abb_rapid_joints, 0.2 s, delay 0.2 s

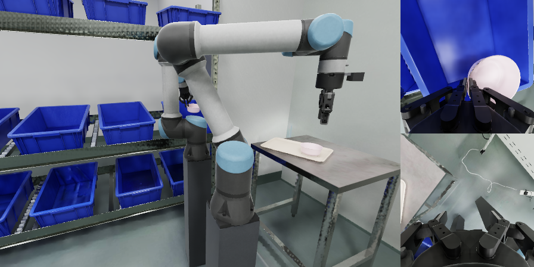R joints -204 -118 117 -90 -90 18, 327 -249 304, 1 0 -100, -67 -74 -1, 85. L joints -107 -90 112 -122 -97 -9, 49 763 227, 18 14 -97, 97 -16 15, 5. Camera -254 -767 445, 25 93 -28, 97 -26 0
T_ROB_R: MoveAbsJ [-204.1,-117.7,116.7,-89.8,-89.7,17.7], vmax, fine, tool0;
T_ROB_R: g_MoveTo 84.9;
T_ROB_L: MoveAbsJ [-106.7,-90.4,111.7,-121.8,-97.5,-8.8], vmax, fine, tool0;
T_ROB_L: g_MoveTo 5.1;

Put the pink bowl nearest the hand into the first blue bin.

T_ROB_L: MoveAbsJ [-104.1,-73.0,116.6,-144.4,-97.4,-8.1], vmax, fine, tool0;
T_ROB_L: g_MoveTo 0.0;
